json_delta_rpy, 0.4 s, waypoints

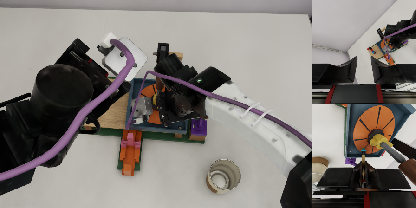R 348 -89 112, 28 13 -95, 93 20 30, 9. L 269 111 410, 89 -26 -37, -43 -75 -51, 46. Camera -12 22 863, 44 -4 -90, -1 -100 4

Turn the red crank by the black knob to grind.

{"right": {"grip": 0.00}, "left": {"position": {"x": 20.8, "y": 32.9, "z": -44.3}, "rotation": {"roll": 0.7, "pitch": 18.0, "yaw": 2.0}, "grip": 0.50}}
